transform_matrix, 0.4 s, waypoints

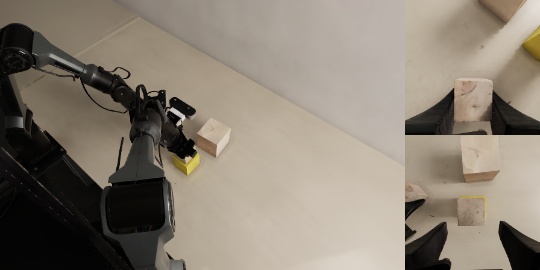R 267 -83 148, 35 1 -94, 3 -100 0, 75. L 317 69 40, 31 -29 -91, -69 -73 0, 38. Camera -21 -427 837, 43 38 -82, 67 -75 0
right matrix: 0.938 0.030 0.347 0.267 0.029 -1.000 0.008 -0.083 0.347 0.002 -0.938 0.148; gripper: 0.075
left matrix: 0.658 -0.687 0.307 0.317 -0.623 -0.726 -0.291 0.069 0.422 0.000 -0.906 0.040; gripper: 0.038

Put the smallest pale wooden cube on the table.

right matrix: 0.937 0.036 0.347 0.287 0.034 -0.999 0.012 -0.080 0.347 0.001 -0.938 0.094
left matrix: 0.671 -0.683 0.287 0.316 -0.626 -0.730 -0.275 0.071 0.398 0.005 -0.918 0.015; gripper: 0.000
